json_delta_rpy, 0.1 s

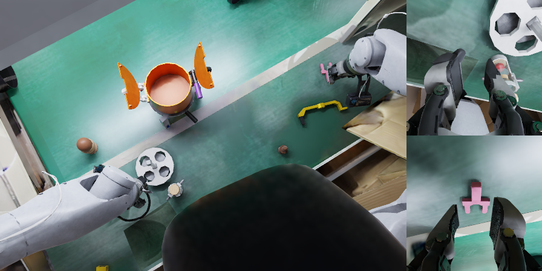R 396 -538 53, 11 -3 -99, 25 97 0, 38. L 276 183 93, -2 -8 -100, 61 -79 5, 20. Camera 192 19 1037, 18 -7 -98, -37 -93 0

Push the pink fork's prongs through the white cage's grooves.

{"left": {"position": {"x": -2.0, "y": -10.1, "z": 7.7}, "rotation": {"roll": 1.7, "pitch": -1.7, "yaw": -1.1}, "grip": 0.39}}
